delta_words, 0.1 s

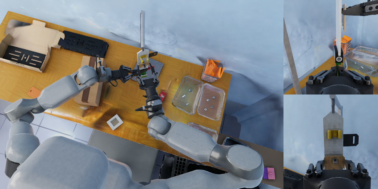R 11 983 425, -22 12 97, 97 0 22, 55. L 0 1116 445, 93 30 23, 23 1 -97, 5. Camera 1282, 0 96 28, 100 0 0

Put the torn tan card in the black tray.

R right 0 close 41 L right 0 close 5
